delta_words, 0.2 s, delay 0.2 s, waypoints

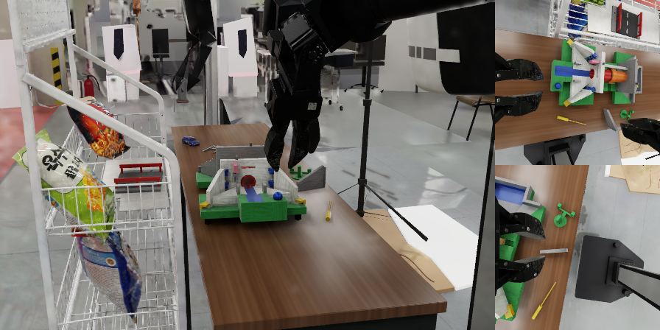R 141 317 1207, 12 99 7, 36 2 -93, 33. L 66 276 929, -8 91 41, 98 0 19, 19. Camera 438, 0 29 96, 100 0 0

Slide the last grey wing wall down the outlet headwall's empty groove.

R right 8 down 21 near 1 ccw 1 tipright 1 open 1 L right 0 tipaway 0 open 1
